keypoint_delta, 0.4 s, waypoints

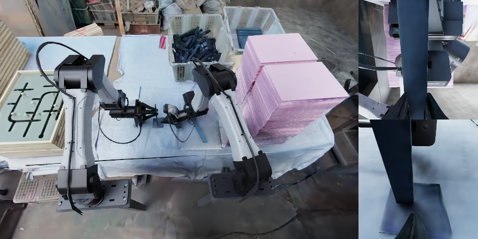R -54 754 428, -89 44 -9, -10 0 100, 0. L -88 649 418, 100 7 6, -6 2 100, 17. Camera 768, 3 86 51, 100 -4 0

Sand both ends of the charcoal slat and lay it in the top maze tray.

R505509496507516507509517507 L502507515501507482499507516
